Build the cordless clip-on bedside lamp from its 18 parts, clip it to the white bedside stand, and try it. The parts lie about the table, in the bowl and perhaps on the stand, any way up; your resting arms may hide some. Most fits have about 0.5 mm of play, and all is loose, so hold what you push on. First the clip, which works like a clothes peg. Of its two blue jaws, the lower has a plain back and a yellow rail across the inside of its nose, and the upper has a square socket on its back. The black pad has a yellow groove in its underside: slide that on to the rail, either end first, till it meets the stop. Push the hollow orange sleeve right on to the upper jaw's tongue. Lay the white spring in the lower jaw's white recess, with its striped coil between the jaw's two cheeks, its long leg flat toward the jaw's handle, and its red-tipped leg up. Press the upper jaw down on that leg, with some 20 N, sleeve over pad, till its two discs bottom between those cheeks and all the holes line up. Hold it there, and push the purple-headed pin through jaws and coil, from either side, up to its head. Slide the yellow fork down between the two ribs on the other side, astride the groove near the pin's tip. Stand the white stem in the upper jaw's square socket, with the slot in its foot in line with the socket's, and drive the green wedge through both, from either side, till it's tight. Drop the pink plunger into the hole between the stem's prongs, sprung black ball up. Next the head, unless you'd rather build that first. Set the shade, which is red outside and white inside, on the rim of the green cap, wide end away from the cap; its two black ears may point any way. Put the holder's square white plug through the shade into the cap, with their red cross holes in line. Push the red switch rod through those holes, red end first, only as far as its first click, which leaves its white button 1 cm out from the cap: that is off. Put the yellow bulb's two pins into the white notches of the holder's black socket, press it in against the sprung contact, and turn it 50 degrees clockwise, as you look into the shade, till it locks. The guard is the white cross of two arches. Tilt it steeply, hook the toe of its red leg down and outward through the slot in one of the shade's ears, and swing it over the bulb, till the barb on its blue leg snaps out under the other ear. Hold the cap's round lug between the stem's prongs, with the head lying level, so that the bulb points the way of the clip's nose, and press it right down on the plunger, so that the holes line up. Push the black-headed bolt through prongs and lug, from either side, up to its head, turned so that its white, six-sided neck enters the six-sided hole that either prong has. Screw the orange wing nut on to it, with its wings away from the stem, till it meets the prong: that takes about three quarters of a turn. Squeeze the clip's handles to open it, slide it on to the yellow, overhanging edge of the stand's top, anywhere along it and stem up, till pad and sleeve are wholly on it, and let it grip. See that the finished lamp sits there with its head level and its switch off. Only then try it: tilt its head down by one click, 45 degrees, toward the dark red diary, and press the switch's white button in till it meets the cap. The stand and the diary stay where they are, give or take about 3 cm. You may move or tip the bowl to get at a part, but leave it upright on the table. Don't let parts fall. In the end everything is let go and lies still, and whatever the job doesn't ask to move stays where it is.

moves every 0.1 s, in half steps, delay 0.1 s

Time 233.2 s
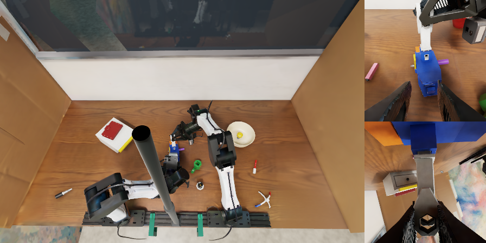C556 R481724370415548477514478404026 L483730344502547588600500498031

R501508498
R504514498499500494490
R505520497498500493490
R505524497496500492490
R507524498496500492490
